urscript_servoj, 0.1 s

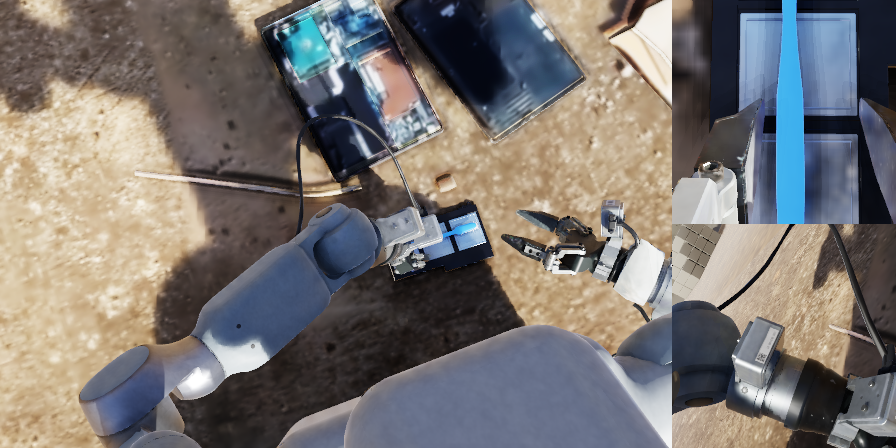R joints -81 8 -36 103 109 40 -52, 222 -230 298, 69 70 -19, 31 -52 -80, 101. L joints 35 -73 50 -78 -6 36 31, 258 -143 47, -7 -48 -88, -100 4 6, 38. Camera 130 62 1452, 15 -6 -99, -35 -94 0
servoj([-1.4064, 0.1419, -0.6304, 1.7934, 1.9099, 0.6924, -0.9081]) # right
rq_move(1) # right
servoj([0.6124, -1.2746, 0.8769, -1.3560, -0.0979, 0.6288, 0.5429]) # left
rq_move(160) # left

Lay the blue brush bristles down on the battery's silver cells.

rq_move(0) # right
servoj([0.5778, -1.2225, 0.8607, -1.4956, -0.1164, 0.7242, 0.5718]) # left
rq_move(155) # left
